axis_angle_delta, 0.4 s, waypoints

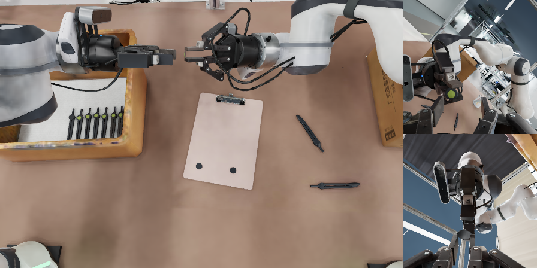R 492 42 354, -36 83 43, -70 5 -71, 20. L 477 85 366, 0 -100 -7, -70 -5 71, 57. Camera 134 -24 853, 33 7 -94, 4 -100 -6

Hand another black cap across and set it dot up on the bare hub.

right position: 0.2 0.0 -0.1; rotation: -0.37 0.73 0.58 0.6; gripper: 0.0
left position: 1.6 -2.1 -1.2; rotation: 0.46 -0.05 0.89 1.5; gripper: 5.6
